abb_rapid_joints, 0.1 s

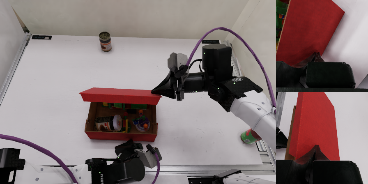R joints 17 78 60 -19 -64 -38, 279 -72 233, 8 96 -27, 100 -6 7, 0. L joints -82 92 32 19 -41 15, 166 0 39, 73 -46 -50, -68 -41 -61, 3. Camera -1 5 702, 51 -4 -86, -2 -100 4
T_ROB_R: MoveAbsJ [16.6,77.6,60.3,-19.1,-64.3,-37.7], vmax, fine, tool0;
T_ROB_R: g_MoveTo 0.0;
T_ROB_L: MoveAbsJ [-81.7,91.6,31.5,19.1,-40.5,14.9], vmax, fine, tool0;
T_ROB_L: g_MoveTo 2.9;

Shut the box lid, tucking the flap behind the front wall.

T_ROB_R: MoveAbsJ [19.5,72.9,52.5,-18.8,-61.2,-36.2], vmax, fine, tool0;
T_ROB_L: g_MoveTo 2.5;
